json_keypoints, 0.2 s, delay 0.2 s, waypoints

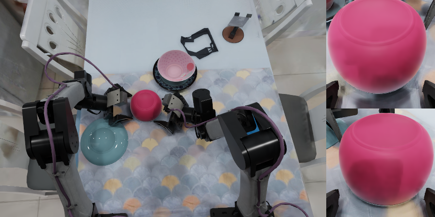R 378 8 24, 33 85 -40, 93 -36 0, 90. L 402 130 26, 3 -84 -54, -100 -3 0, 90. Camera 69 9 835, 37 -1 -93, -5 -100 -1
{"right": {"points": [338.2, -94.9, 71.7, 327.3, 27.6, 23.9, 429.4, -12.4, 23.9]}, "left": {"points": [398.5, 231.0, 89.8, 347.0, 127.9, 25.6, 456.6, 131.5, 25.6]}}

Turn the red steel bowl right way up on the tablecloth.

{"right": {"points": [342.4, -81.5, 69.1, 335.4, 40.6, 19.5, 435.9, -3.2, 18.6]}, "left": {"points": [397.7, 216.2, 83.8, 347.1, 112.2, 20.5, 456.5, 117.7, 18.7]}}
